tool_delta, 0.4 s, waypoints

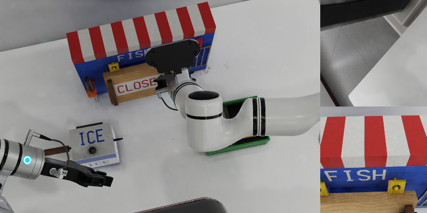R 24 889 382, -14 81 57, 97 -1 25, 10. L -112 830 137, 75 65 -7, -56 70 44, 21. Camera 1032, 0 95 33, 100 0 0

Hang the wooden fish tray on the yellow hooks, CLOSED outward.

R500500508500511500490 L500500500500500500501
